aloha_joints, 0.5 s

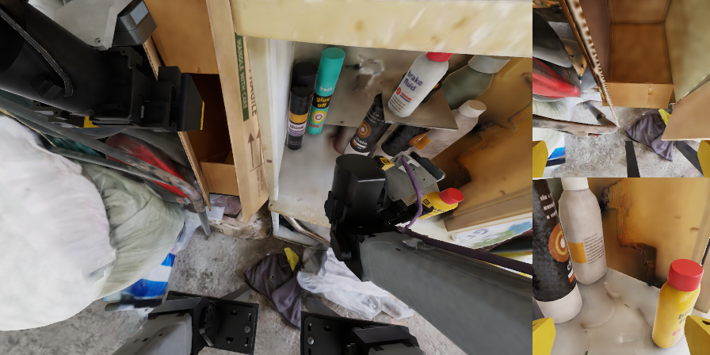R joints 12 85 21 37 69 27, 304 -242 123, 51 -84 -17, -86 -52 -2, 79. L joints 12 76 97 -84 6 10, 271 189 302, 47 -1 -89, 0 -100 1, 93. Camera 108 12 454, 48 10 -87, 11 -99 -6
[0.214, 1.332, 1.692, -1.460, 0.111, 0.182, 1.00, 0.210, 1.492, 0.367, 0.646, 1.204, 0.464, 0.84]

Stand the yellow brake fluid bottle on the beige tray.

[0.214, 1.332, 1.692, -1.460, 0.111, 0.182, 1.00, 0.170, 1.707, 0.335, 0.594, 1.349, 0.682, 0.85]
